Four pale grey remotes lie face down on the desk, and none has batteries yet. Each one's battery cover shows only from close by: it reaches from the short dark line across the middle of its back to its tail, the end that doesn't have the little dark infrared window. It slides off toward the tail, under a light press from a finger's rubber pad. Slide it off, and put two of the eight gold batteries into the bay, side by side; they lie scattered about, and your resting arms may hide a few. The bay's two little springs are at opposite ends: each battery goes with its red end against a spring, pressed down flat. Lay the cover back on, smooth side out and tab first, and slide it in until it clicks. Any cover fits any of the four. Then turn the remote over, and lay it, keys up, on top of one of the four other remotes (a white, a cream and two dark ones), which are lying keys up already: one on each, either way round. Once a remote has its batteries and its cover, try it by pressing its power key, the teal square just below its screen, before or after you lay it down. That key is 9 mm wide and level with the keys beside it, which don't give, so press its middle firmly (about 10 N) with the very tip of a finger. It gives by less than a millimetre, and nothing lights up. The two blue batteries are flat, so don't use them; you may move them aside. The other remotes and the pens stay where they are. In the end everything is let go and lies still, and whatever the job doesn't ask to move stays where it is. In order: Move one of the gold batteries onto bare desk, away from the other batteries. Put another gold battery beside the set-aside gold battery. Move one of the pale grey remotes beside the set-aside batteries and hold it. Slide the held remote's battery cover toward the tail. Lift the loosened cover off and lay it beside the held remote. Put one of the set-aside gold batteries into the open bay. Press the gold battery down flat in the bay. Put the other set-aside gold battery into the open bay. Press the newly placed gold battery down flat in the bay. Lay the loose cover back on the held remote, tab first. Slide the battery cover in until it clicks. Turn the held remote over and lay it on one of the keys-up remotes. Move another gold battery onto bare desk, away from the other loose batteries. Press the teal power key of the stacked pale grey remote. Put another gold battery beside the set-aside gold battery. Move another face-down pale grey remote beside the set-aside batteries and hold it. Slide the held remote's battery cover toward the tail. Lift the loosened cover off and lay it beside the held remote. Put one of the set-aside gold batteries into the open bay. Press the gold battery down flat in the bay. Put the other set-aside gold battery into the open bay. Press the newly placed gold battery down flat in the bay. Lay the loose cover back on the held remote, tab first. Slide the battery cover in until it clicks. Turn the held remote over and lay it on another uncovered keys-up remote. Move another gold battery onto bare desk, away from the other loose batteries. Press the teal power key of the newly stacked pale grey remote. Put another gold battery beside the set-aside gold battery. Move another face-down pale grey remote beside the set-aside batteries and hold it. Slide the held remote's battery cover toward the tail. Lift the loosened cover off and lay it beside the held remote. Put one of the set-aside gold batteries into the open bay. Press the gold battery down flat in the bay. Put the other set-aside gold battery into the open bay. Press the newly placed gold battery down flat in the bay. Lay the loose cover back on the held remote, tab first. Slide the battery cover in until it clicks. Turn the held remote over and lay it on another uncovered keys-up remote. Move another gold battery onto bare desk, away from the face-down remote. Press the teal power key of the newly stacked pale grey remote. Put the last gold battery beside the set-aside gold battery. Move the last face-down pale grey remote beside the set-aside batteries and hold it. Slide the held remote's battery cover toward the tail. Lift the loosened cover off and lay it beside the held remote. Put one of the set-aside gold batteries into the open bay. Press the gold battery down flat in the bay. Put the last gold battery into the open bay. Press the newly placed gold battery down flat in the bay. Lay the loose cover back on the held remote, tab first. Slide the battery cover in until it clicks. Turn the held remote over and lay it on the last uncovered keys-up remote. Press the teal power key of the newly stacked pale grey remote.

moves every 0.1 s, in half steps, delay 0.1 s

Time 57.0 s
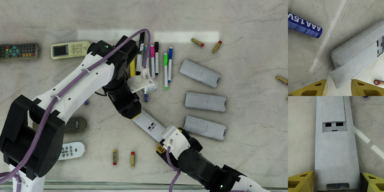C579 R514710262446566552569499572045 L491706280529586459539450423023

L493460514571628465500
L493466514569630457500
L491480513559618456500
L493488512551608458500
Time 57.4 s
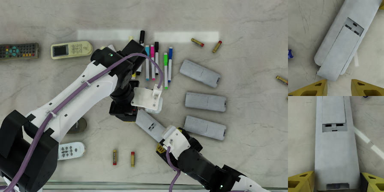C579 R514710262446566552569499572045 L492701278524592468478473406023

L496496516539578467500
L498498517530554474500
L500496516524532481500
L502494516519516487500
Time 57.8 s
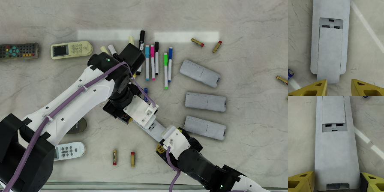C579 R514710262446566552569499572045 L491702277525592470441490420023

L500492515514508490500
L500488515512502491500
L499488513513500493500
L499488513511498493500
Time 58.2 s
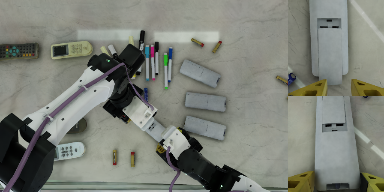C579 R514710262446566552569499572045 L491703278525592471436493424023

L499488511511498493500
L499486513509498494500
L499488511507498496500
L500496508
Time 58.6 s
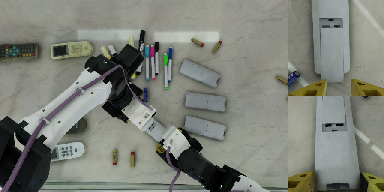C579 R514710262446566552569499572045 L491702279528593474436498423023

hold
hold
hold
hold
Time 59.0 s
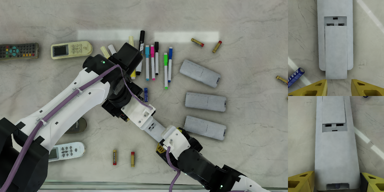C579 R514710262446566552569499572045 L491701279529593476436500423023

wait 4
L499516504501498502517
L499532511501498502517
L499540511499498502509
L498546509
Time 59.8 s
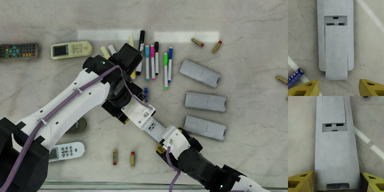C579 R514710262446566552569499572045 L492702280529593476436501423039

L495544505
L494538502
L497528503
L497524503
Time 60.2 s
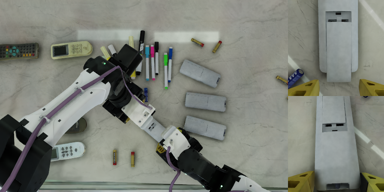C579 R514710262446566552569499572045 L492705280530593477436501423039

L496524501
L496520501
L499512502
L499504502
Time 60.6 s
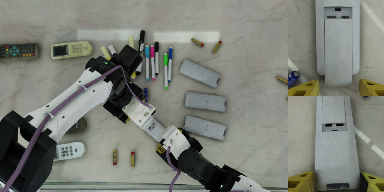C579 R514710262446566552569499572045 L491707280529593475437499423040

hold
hold
hold
L499500502502500499483
L499500502502500501483
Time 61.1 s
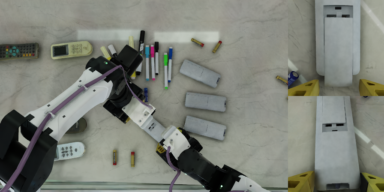C579 R514710262446566552569499572045 L491708280528593475437499423036

L500470506504500499491
L503442510507500496500
L501430510506500498500
L498420507505500497500
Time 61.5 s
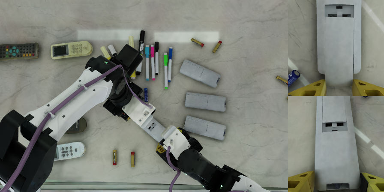C579 R514710262446566552569499572045 L491707281528593476437499423025

L485428489502502499500
L469444467495502503500
L465454462498502501500
L463464460505504497500
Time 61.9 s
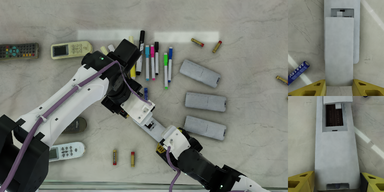C579 R514710262446566552569499572045 L491701282529593477437500422025

L451472447505504497500
L449474445507504496500
L458480457511504493500
L467488469511506493500
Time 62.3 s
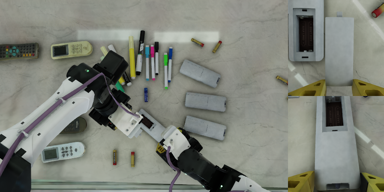C579 R514710262446566552569499572045 L483700274528593475438498422025

L483512484509506494500
L492536492505506497500
L497542497503504497500
L500544500
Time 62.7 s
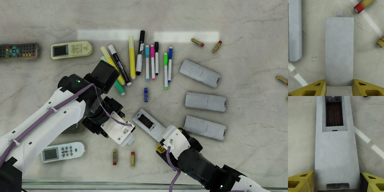C579 R514710262446566552569499572045 L478703269528593475437499422025

L500538500
L499532496502504499500
L499520498
L500514500
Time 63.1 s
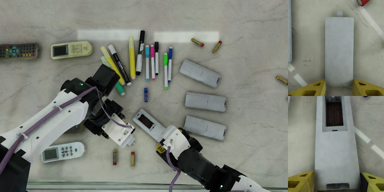C579 R514710262446566552569499572045 L478709268528593476437499422025

L499508498
L499504496
L498504494
L496502493
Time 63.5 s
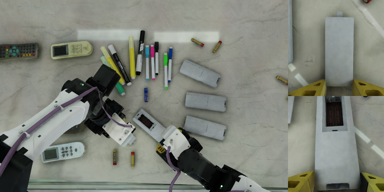C579 R514710262446566552569499572045 L478710269529593476437499422025

L496502493
L497502495
hold
hold
hold
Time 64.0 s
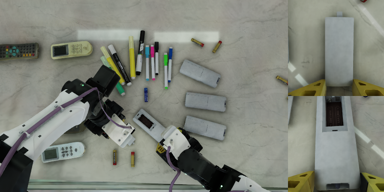C579 R514710262446566552569499572045 L478711268528593476436499423025

L501500498500500500510
L501498498500500500510
L501498498500500500506
hold
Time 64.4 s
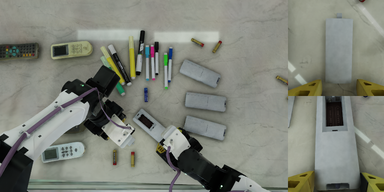C579 R514710262446566552569499572045 L478711268528593476436499423034

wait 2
L504470507503500497500
L507440513505498497500
L498436499505488503500
L489436482502476508500
L488446487510448514500
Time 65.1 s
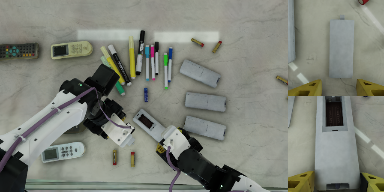C579 R514710262446566552569499572045 L478707269529593479437502422034

L491462490515424517500
L495472487514400523500
L498476494514382523500
L500468494508370525500
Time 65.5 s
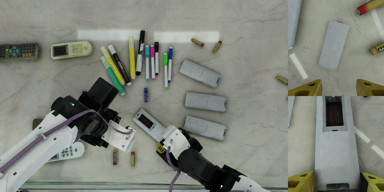C579 R514710262446566552569499572045 L476702265525596490458501409034

L499460488502362524500
L493472475493358531500
L488482462482354536500
L489482464480350534500
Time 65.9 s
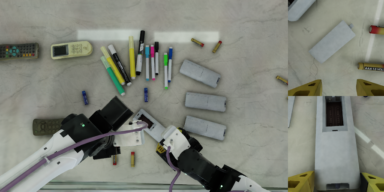C579 R514710262446566552569499572045 L477699259511599501522498402034

L487484466480346534500
L494484469476346529500
L505482470475346523500
L495496464475364523500
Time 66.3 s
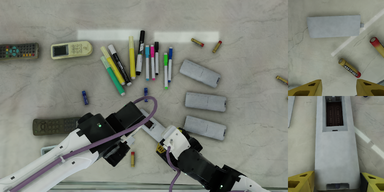C579 R514710262446566552569499572045 L477698255498600493579497439034

L482510453473380524500
L491516467481414513500
L502522483487440505500
L507520494492462502500
